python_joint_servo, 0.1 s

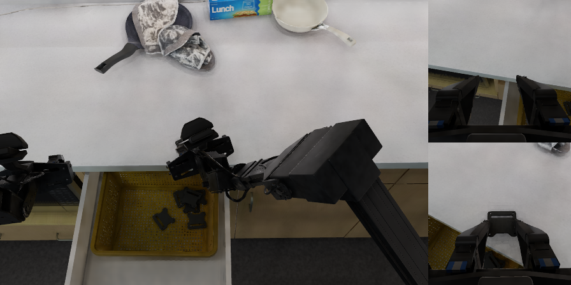R joints 48 54 8 33 -31 -20, 445 87 41, 74 36 -57, 45 -89 2, 39. L joints 19 25 57 11 -46 -3, 369 388 113, 78 12 -62, 16 -99 0, 59. Camera -15 15 845, 50 1 -87, -1 -100 -2
right.servo_j([0.837, 0.949, 0.134, 0.579, -0.536, -0.344])
right.gripper.move(0.039)
left.servo_j([0.336, 0.438, 1.003, 0.187, -0.810, -0.045])
left.gripper.move(0.059)

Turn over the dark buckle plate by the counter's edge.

right.servo_j([0.842, 0.914, 0.137, 0.575, -0.540, -0.341])
right.gripper.move(0.028)
